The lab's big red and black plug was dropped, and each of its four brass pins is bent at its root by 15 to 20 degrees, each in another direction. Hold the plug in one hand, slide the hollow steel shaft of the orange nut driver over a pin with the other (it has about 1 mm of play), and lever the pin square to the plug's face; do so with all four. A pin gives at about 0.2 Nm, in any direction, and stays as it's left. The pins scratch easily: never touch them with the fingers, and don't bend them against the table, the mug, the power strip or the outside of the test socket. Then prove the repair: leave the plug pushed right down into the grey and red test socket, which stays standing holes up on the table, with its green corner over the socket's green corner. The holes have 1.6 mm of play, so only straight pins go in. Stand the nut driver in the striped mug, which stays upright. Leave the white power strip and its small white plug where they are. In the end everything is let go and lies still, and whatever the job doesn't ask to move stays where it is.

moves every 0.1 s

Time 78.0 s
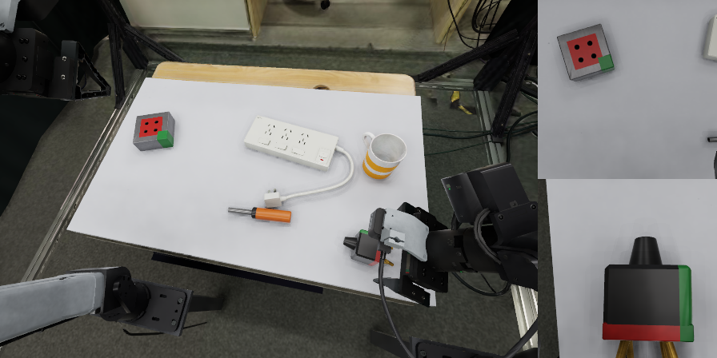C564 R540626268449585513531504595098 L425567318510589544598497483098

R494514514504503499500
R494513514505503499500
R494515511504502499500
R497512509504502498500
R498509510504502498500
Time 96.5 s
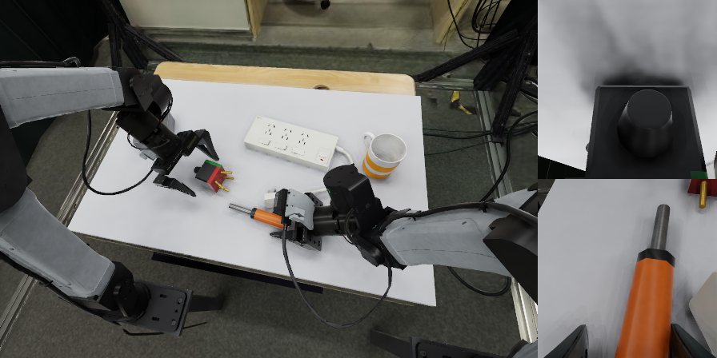C564 R491638286414549511514502599045 L454632313548584475542502591098

R487498508502502501500 L506509507503499499500
R488498508 L505508507503499499500
R487499507 L505510505
R486500505 L506512503
R485500505 L507512502
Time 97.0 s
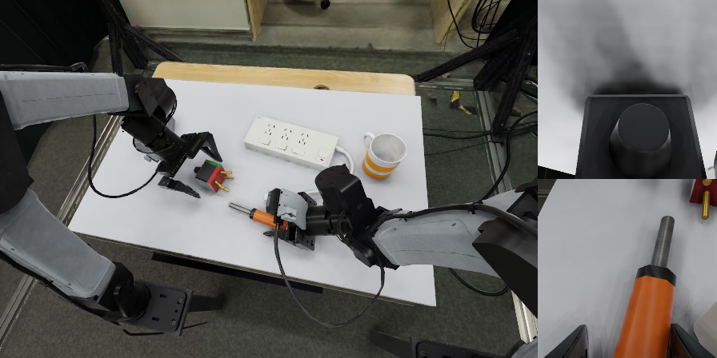C564 R488638287414549512514501599045 L455634313549584477542501591098

R488500505 L505510504
R491500506 L504507505
R493500506 L502505506
R494500506 L502505505
R494499506 L502504504
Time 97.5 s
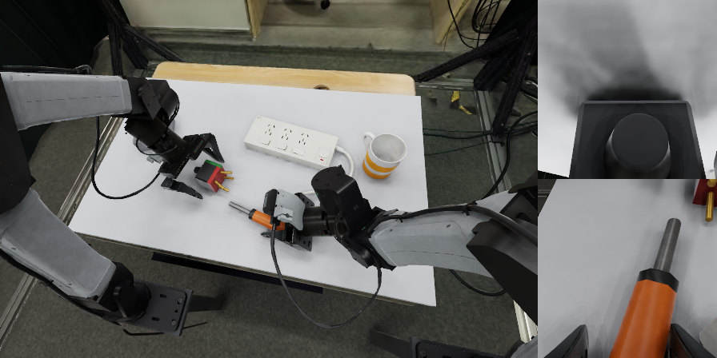C564 R487638287414549512514501599045 L456635313549584477542500591098

R494499506 L502504504
R495499505 L501504503
R497499503 L501502502
R498499502
hold
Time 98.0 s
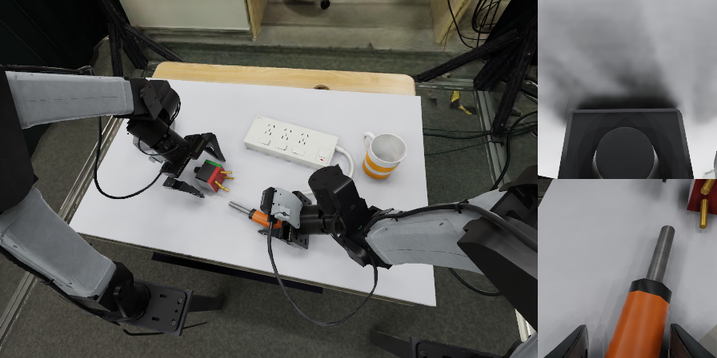C564 R485638288413548513515500599045 L456636314549584478541499591098

hold
hold
hold
hold
R500500499500500500460 L500500499500500501460
R500500499500500500460 L500500499500500501460
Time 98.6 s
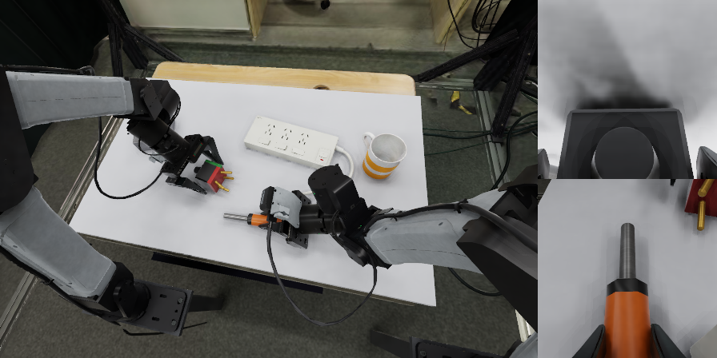C564 R485638288413548514516500599024 L456636314549584478541500591069

R501501499499500500476 L500500500500500500460
R501500499499500500477 L499500501500500500460
R501500499499500500477 L499500500500500500460
L499500500500500500460
L499500500500500500460
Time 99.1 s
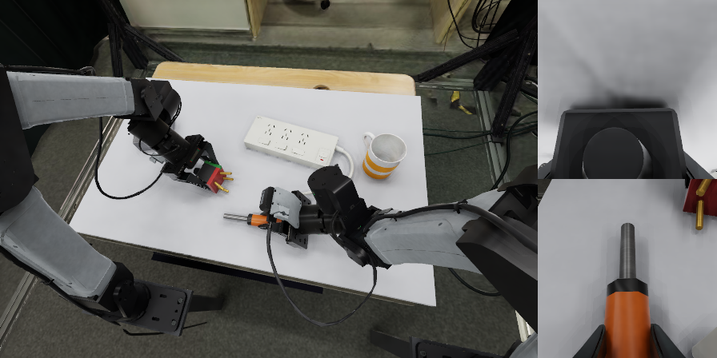C564 R485638288413548514516500599024 L457636314549584478541500591052

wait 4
R504480498 L501476500501500500490
R507460495 L503453500502500499490
R516442496500501500490 L511435503509500496490
R521433498 L519425506517500493490
R530446501500503501490 L524437503519500491490
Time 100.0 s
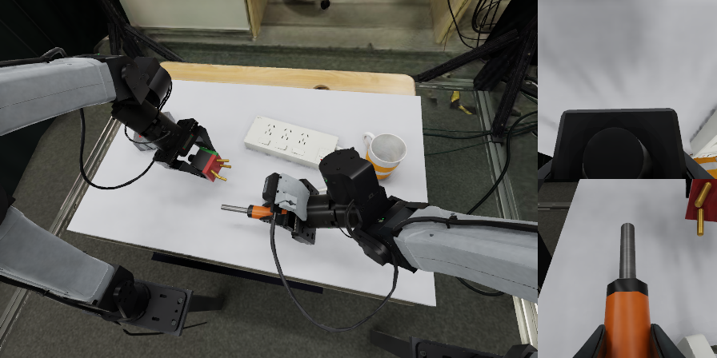C564 R489620288413546516518499598024 L459621315551585486542489590052

R534464502498504499490 L525452502517500489490
R532475502498503498490 L523466504515499489490
R533477501498503498490 L523472507516499489490
R533473502499503499490 L524472509519499488490
R532470503500503500490 L525470511520499488490
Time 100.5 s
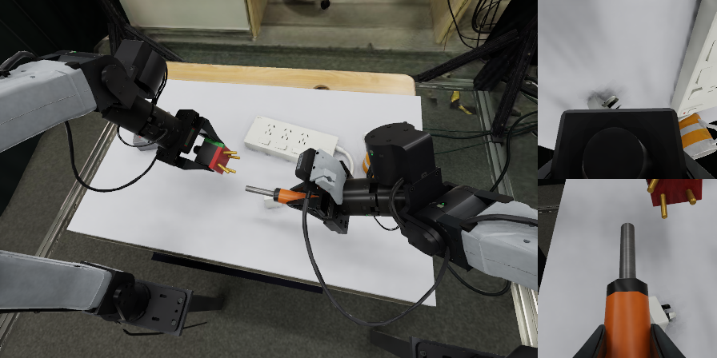C564 R503610291416549522527502596024 L466612313557582499541472587052

R531467504501502500490 L526467513522499487490
R531465505502502501490 L527466515523500487490
R529464505503502501490 L526466516522500487490
R530464504503502501490 L526464516523500486490
R530463503502502501490 L527463517524500486490
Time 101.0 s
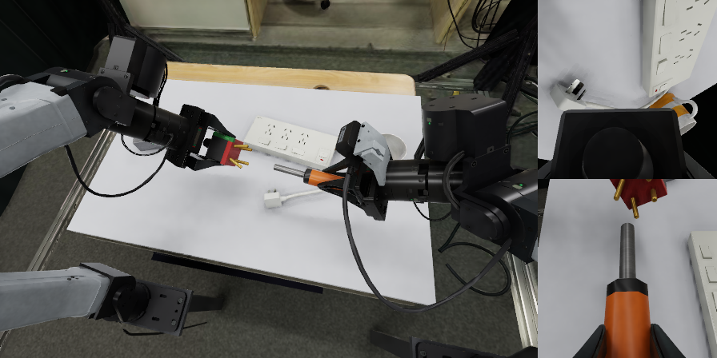C564 R515601294418550528534502594024 L472607314564576512538455581052

R529464503502501501490 L526462516524500486490
R529464502502501501490 L527459517525500486490
R530464501502501501490 L527458519527500485490
R529466500502501501490 L525458519527499486490
R519465504502501501490 L527454520530499485490
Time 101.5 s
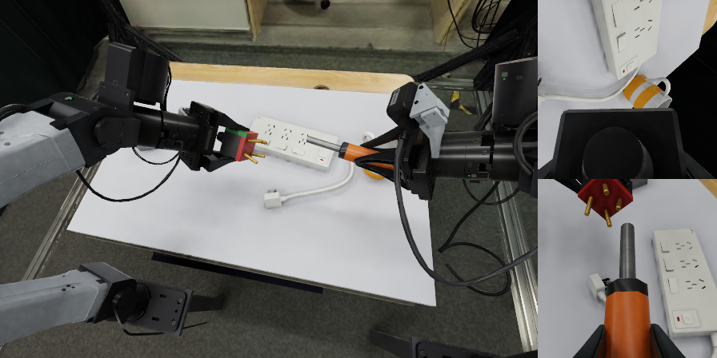C564 R529589299421550535542502591024 L481602315572565525534436569052

R508466507502501501490 L530448521533498484490
R498474506 L528448521531499484490
R493485505 L522449521528498485490
R491495503 L516452521524497487490
R490496503 L513455517522498488490
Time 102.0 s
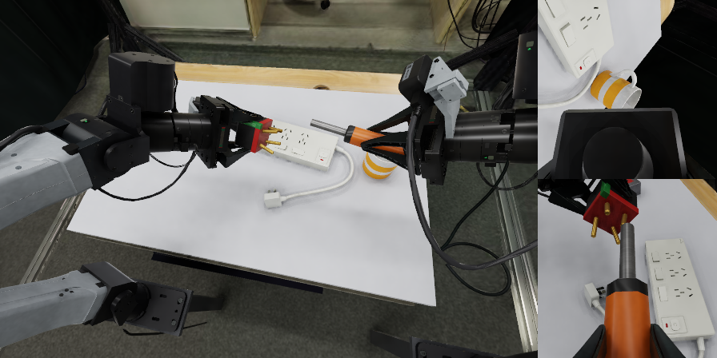C564 R529584302421549536543502590024 L488597317577554535528423557052

R491493504 L513456514521499489490
R492490506 L513456513521499489490
R492489508504500500490 L513456512520499489490
R494489508504500500490 L510458511519499489490
R496489508504500500490 L507460511517499490490
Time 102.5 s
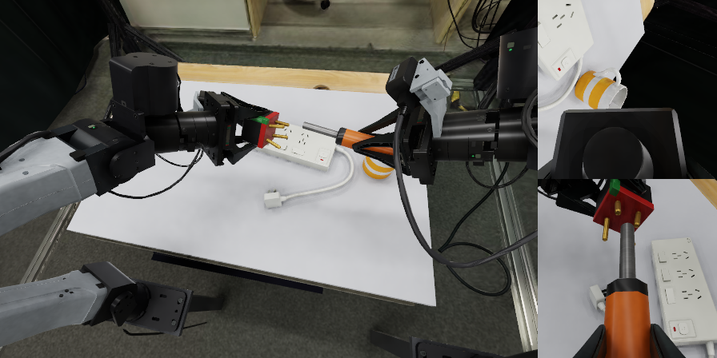C564 R526585302421550534542505591024 L491595318579548539525417550052

R498489506505501500490 L505462510515498491490
R498489505505501500490 L505462509514499491490
R498489505505500501490 L505462509514499491490
R498489504505500501490 L505463508514499491490
R499490504504500501490 L505466508513499492490
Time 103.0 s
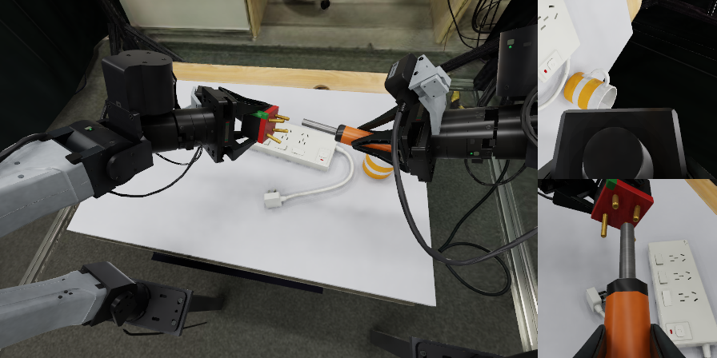C564 R526584303421550535542503590024 L491591319580543543522414546052

R499492503503500500490 L505473507510500494490
R499494501 L504483506507500496490
R500497500 L503489505505500497490
L502491504503500498490
L501495502
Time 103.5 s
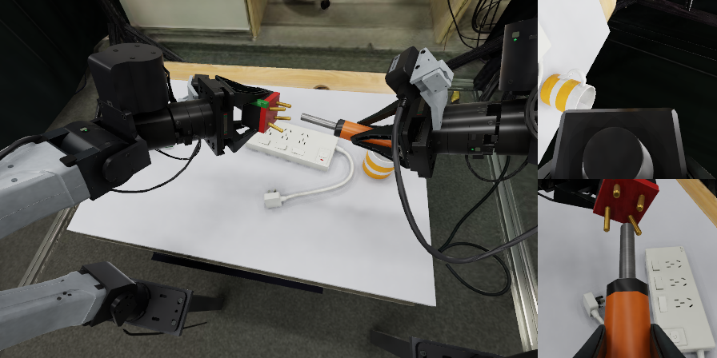C564 R526582303421549536542501591024 L492586321581536546518410539052

L501497501
L500498501
L500498501
hold
hold
hold
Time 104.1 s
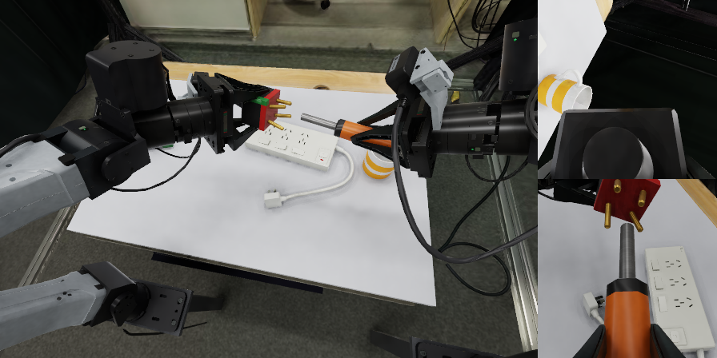C564 R526582303421549537542501591024 L492585321582535546518409538052

hold
L500502500
L500502499
L500502499
L500503500
L500503500
R501506508501493502490 L500503499
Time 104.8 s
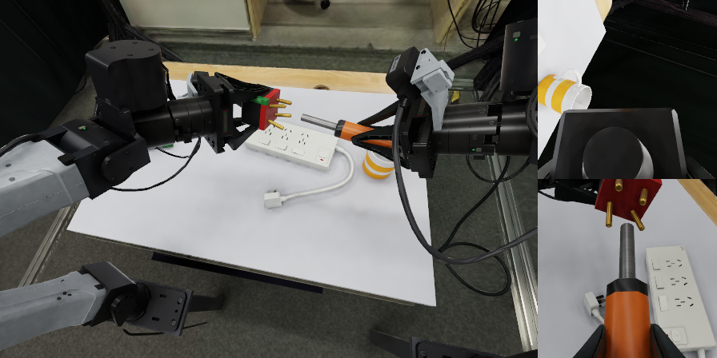C564 R526582303421549536542501591024 L492585321582535546517409538052

R503512517502486503490 L500503499
R503519522502480504490 L500502500
R502524519500478504490 L500502500
R499520508499479505490
R496513502500480506490
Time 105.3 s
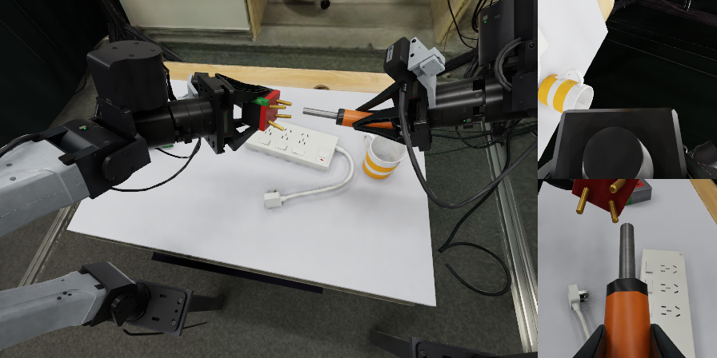C564 R528587314415547523525498597024 L492585321581536546518410539052

R495510499499483506490
R496511498498485506490
R497513497496488505490
R498513497495490505490
R495510495495492505490
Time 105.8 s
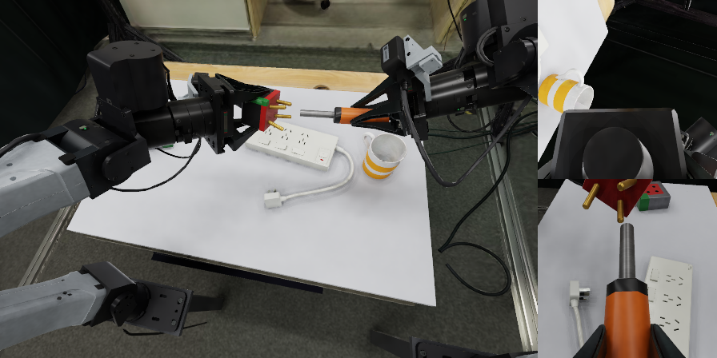C564 R528588316412545513512494599024 L492585321581536546518410539052

R492508494494494505490
R490507494494496505490
R491506495493497504490
R493507495493498504490
R493507495493498504490
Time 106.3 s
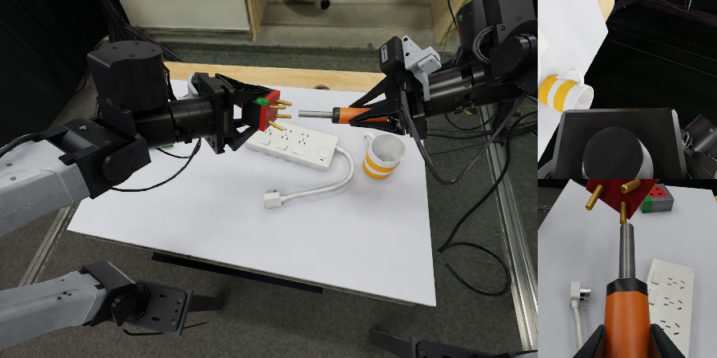C564 R527589317411544512509493599024 L492585321581536546518410539052

R494508495493498504490
R494508495493498504490
R494508495493498504490
R495508495493498504490
R497507496495499503490
R498504497496499502490
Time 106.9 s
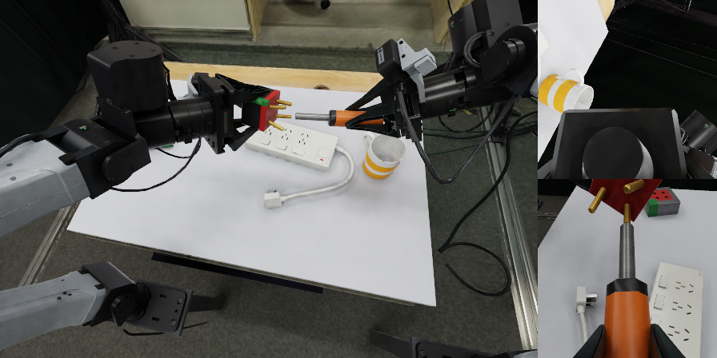C564 R526590316409542508508498600024 L492585321581536546518410539052

R499503497
R500502498
R500502498
R501502499
hold
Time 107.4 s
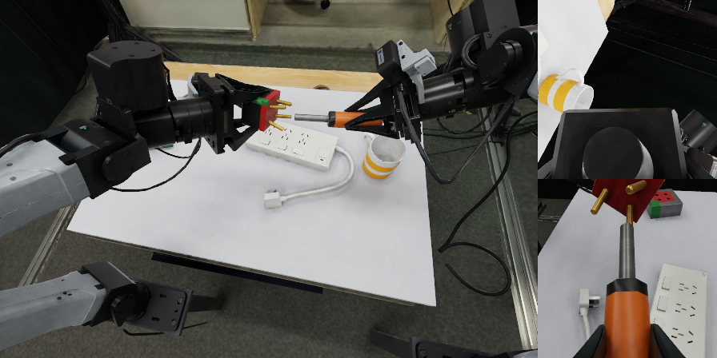C564 R525590316409541507508499600024 L492585321581536546518410539052

L501500500495497497490
L501501500489494495490
L503501498490495495490
L504501497492497496490
L505500496496499498490
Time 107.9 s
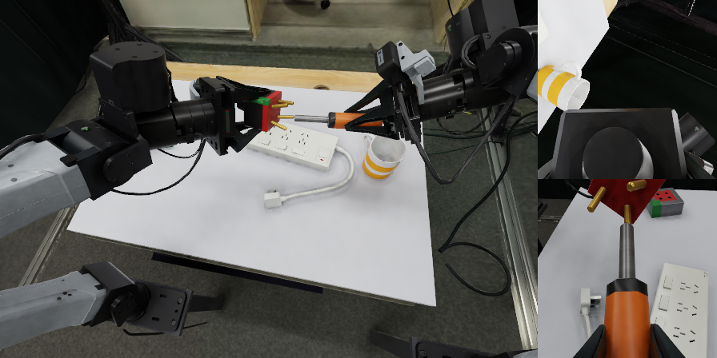C564 R525590316409541507508500600024 L493585320582536545512413548052

L505500496
L503500497
L502500498
L502499498
L502499498
L502499499
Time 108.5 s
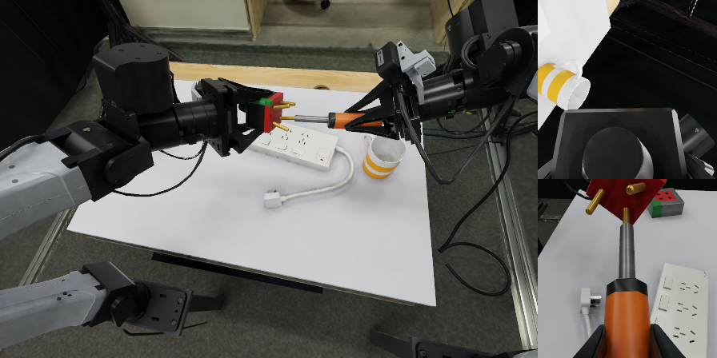C564 R525590316409541507507499600024 L494586320581537545512414549052

L502499499
L501499499
hold
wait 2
R496499502499498497490
R493497503498496496490 L500500500
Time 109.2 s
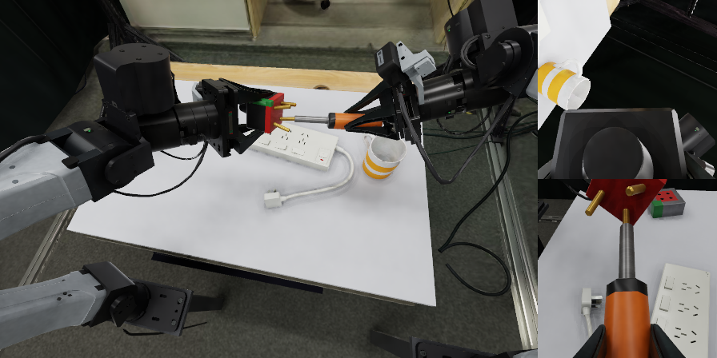C564 R525590316409541506506501600024 L494586319581537545512414549052

R489496505498496495490
R487497503499497496490
R490497501501498496490
R493497501501500497490
R495498502501500497490
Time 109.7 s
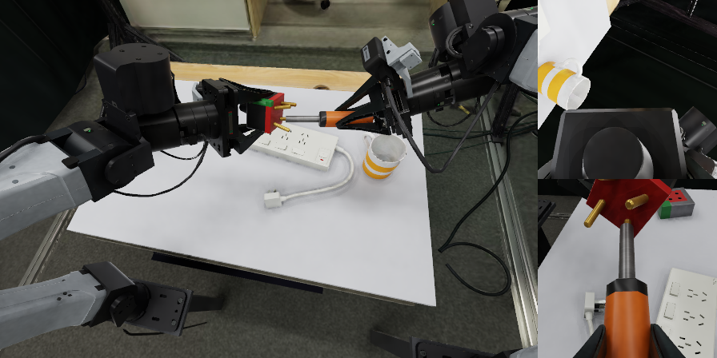C564 R522590316409542502503502600024 L494586319581537545512414549052

R495498502501501497490
R495498501501502496490
R495497499501504496490
R496496496501508494490
R498494493501512493490
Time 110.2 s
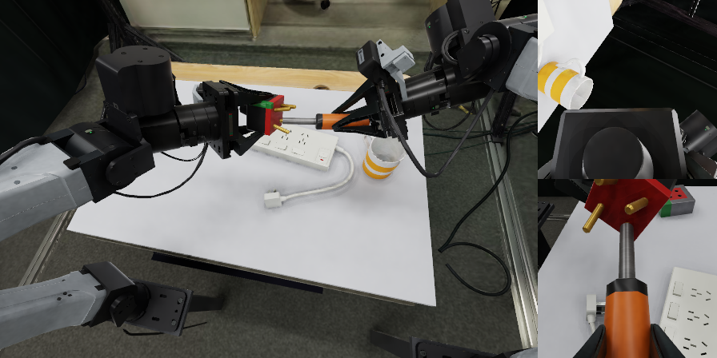C564 R520590315410544504506504600024 L494587319581537544512414550052

R498491493502515492490 L500497501
R498490493502516492490 L500496502
R496491494501516493490 L499496503
R495491494501516493490 L499496504
R495492494500516494490 L499496504
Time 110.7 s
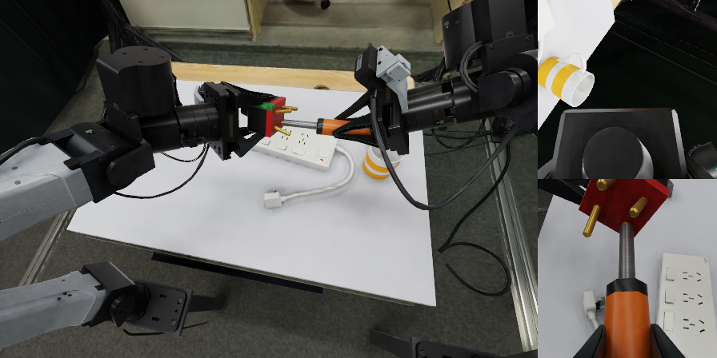C564 R520589311415550517521503598024 L495586318582537543513414550052

R495493495500516494490 L499496504
R495494496500513495490 L499496503
R495494496500513496490 L499496503
R495494495500513496490 L500496502
R496494494501512496490 L501496501
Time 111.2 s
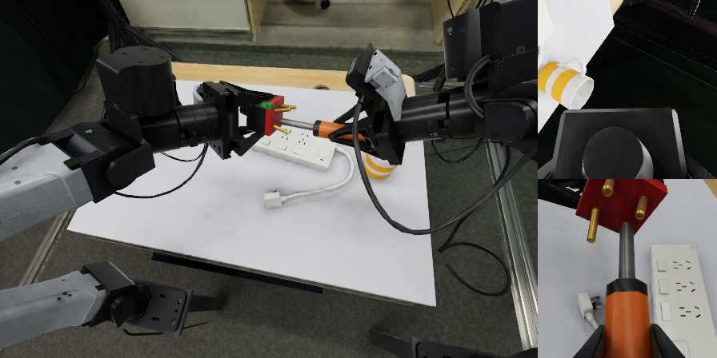C564 R519588309422555530537501593024 L494587319581538544512414550052

R498494496501509497490 L501496500
R498495498501506498490 L501496500
R499496499501504499490 L501496500
R499496499501503499490 L501497500
R499496499 L501497500
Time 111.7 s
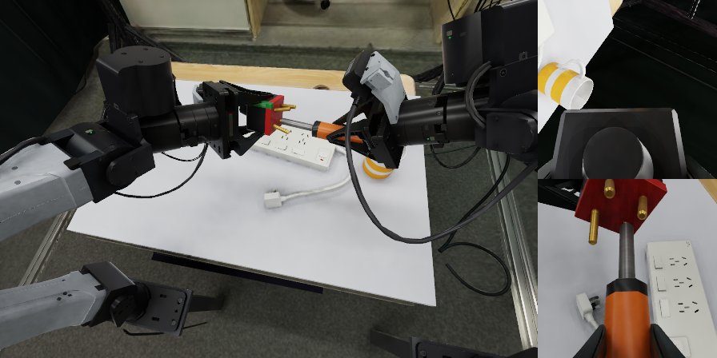C564 R518587308424556533541501591024 L494587319581537545512414550052

R499496499 L501497500
R500497499 L501497500
R500497500 L501498500
hold
hold
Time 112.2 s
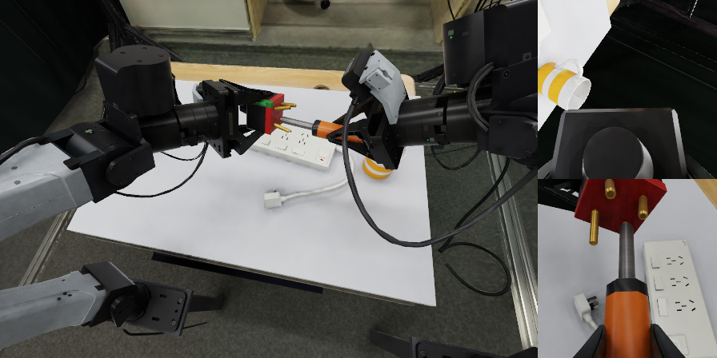C564 R518587308425557535543500591024 L494586319581537545512414549052

hold
R502499502500497500490
R504499504500494501490
R504499504500494501490
R503500502499494501490
R505501499499495501490 L499502499
R507501498498496500490 L499503499
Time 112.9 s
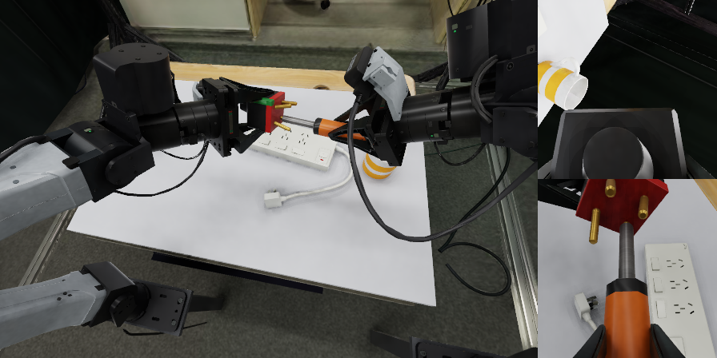C564 R519586308424556533539499592024 L495585319582536545511413548052

R510501497498497500490 L499503499
R513501496498498500490 L499503499
R518500494 L499503500
R522500492 L499503500
R524501489500499500490 L499503500
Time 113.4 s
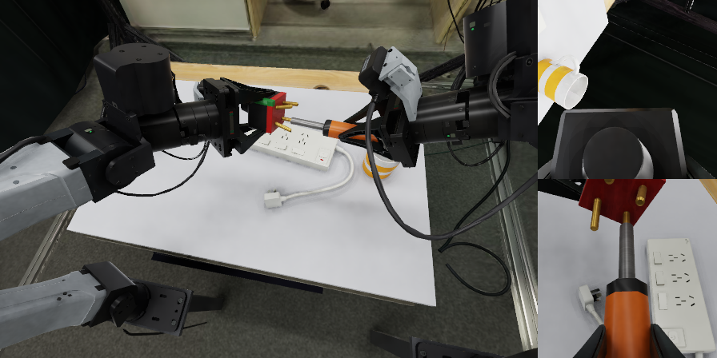C564 R523586307423556531538501592024 L495585319582535545512413548052

R523502488501499502490 L499503500
R512508485504500509490 L499503500
R500507484508500515490 L499505499
R493498490511500516490 L498506498497500502490
R490485499515500517490 L498506498497500502490
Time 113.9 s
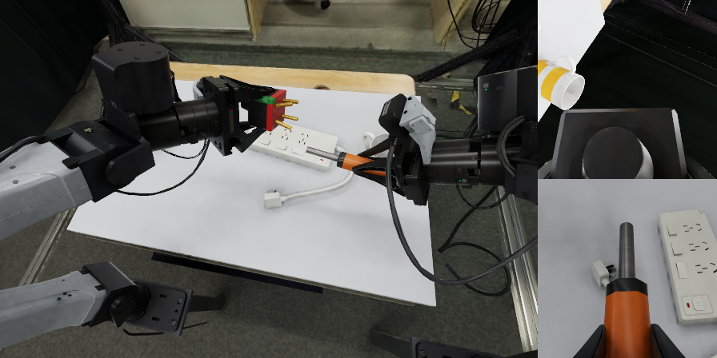C564 R528596298421552533542507590024 L495584319582535545511412547052

R488478505517500517490 L498506498497500502490
R488480503515499516490 L498506498
R489480503514499515490 L499505499
R491478505514499513490 L499504499
R491477506513499510490 L499502500
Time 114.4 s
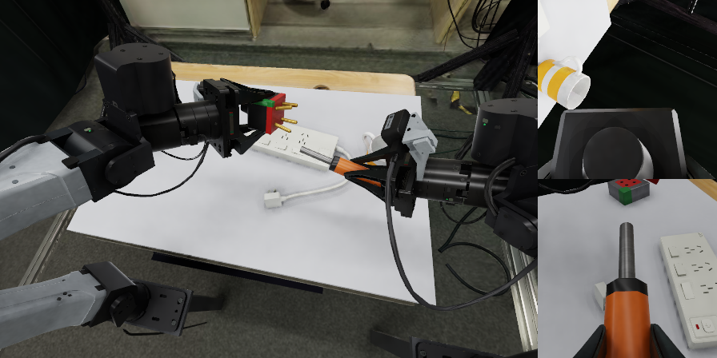C564 R525598297416539538544507590024 L495585319582537544512414549052

R490475508511498508490
R489475509510498506490
R492479508509498505490
R496483508508499503490
R498485508507500503490
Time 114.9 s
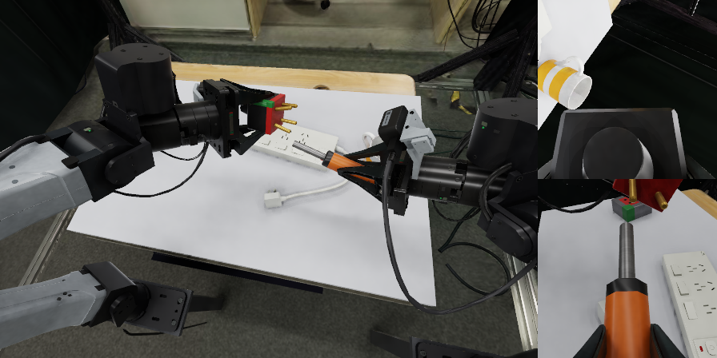C564 R522594297414534539543505590024 L495586319582537544512414549052

R499487508507500502490
R499487508507499502490
R500488508507500502490
R500490507506500501490
R500491505505500501490
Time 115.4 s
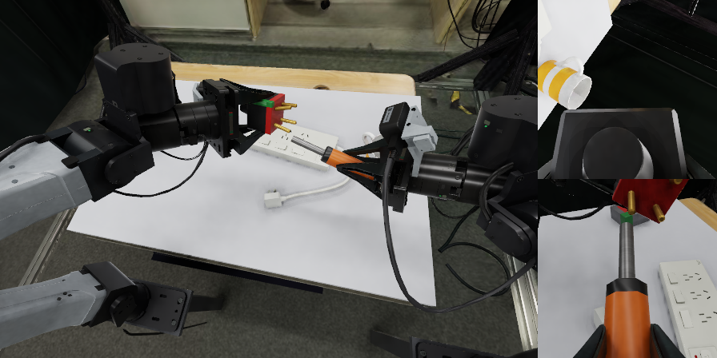C564 R522593298414531540543502590024 L494586319582537544512414549052

R501494504503499501490
R501495503
R500497501
R500497500
hold
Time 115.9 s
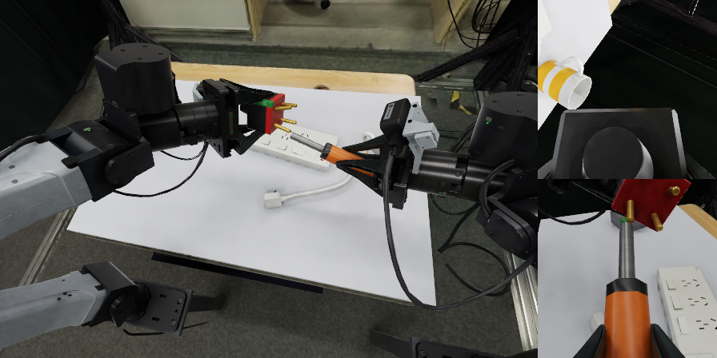C564 R521592299413529540542501591024 L494586319582537544512414549052

hold
hold
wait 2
L502500498502502500490
L503499496503504501490
L504499494503504501490
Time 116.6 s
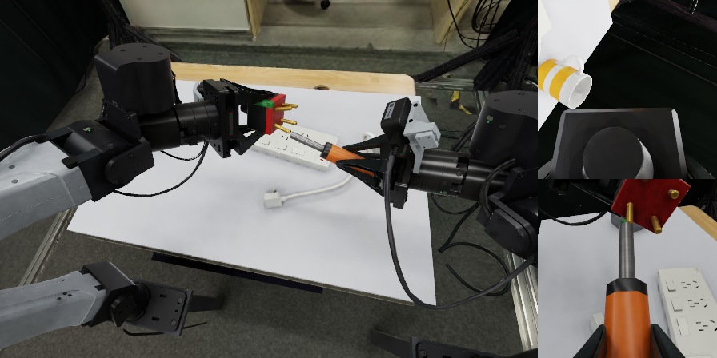C564 R521591299413529540541501591024 L495586319582537543513414548052

L505500493502504501490
L506500493501504500490
L506500493501503500490
L505500494
L505500495
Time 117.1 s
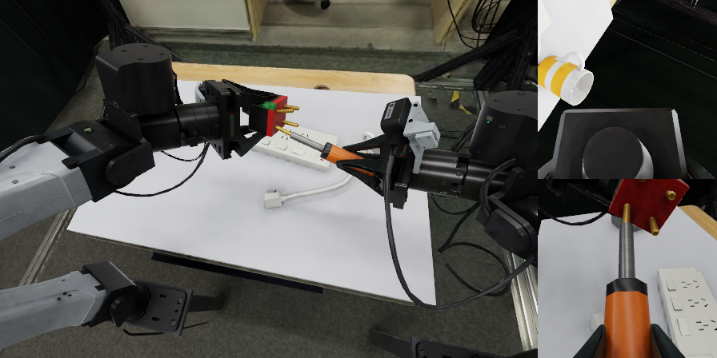C564 R521591299413529539541501591024 L495585318583537542514413547052

L503500496
L503500496
L503500497
L503500496
L503500497
L503500497
L502500497
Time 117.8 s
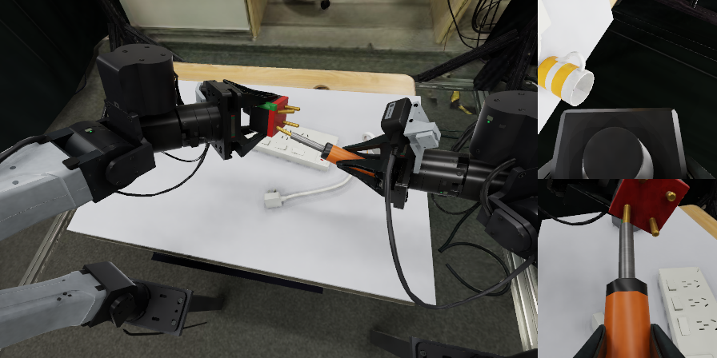C564 R521591299413529539541501591023 L496586318583537542515413547052

L502500497
L502500497
L502500497
L501500498
L499500500
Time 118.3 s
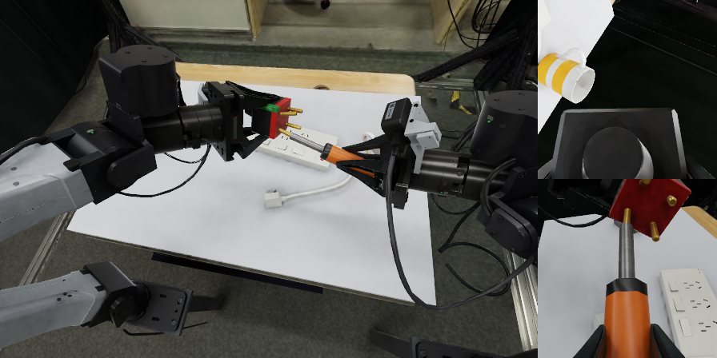C564 R521591299412529539541501591023 L497585317583537541516413546052

R501501502
R501501502
R501501502
R497501500501504501490
R493501498502506503490 L500500499
R490501500502506503490
R489502503501505503490 L500502499
R492502505500503502490 L499502501
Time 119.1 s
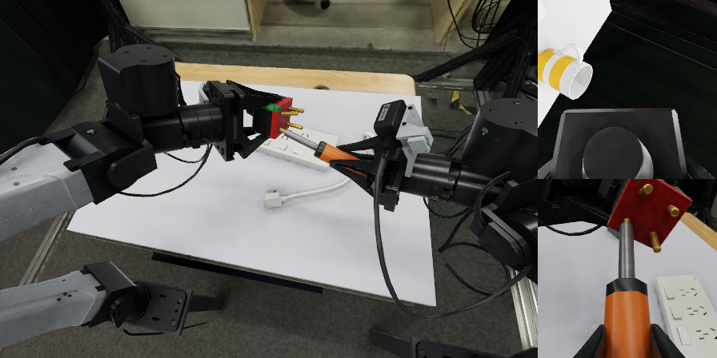C564 R518590299414527543545499589023 L497585316584536540515412546052

R494503504 L498503501
R497504503 L498503501
R497503502 L498503501
R497501502498501498490 L498503501
R498499502498500496490 L498503501
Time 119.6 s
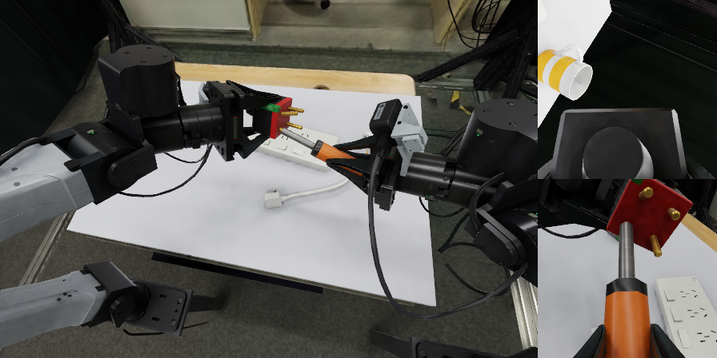C564 R517590299414527544546500589023 L497585316584536541515412546052

R499496502496500492490 L499502501
R500494501495499490490
R501492500494499488490
R501491499494499487490
R501494499496499490490 L500502499
